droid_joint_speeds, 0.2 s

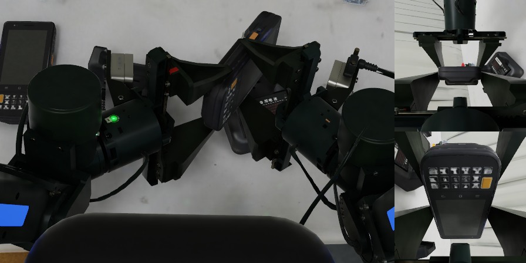R joints 16 123 47 69 -25 101, 462 -36 167, 75 65 -12, 25 -11 96, 69. L joints -19 113 47 49 35 -88, 420 -7 180, 55 -80 -23, -24 11 -96, 68. Camera -9 4 849, 50 1 -87, 2 -100 0

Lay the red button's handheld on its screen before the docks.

[0.00, 0.00, 0.00, 0.00, -0.01, 0.00, 0.65, 0.00, 0.00, 0.00, 0.00, -0.01, 0.00, 0.68]
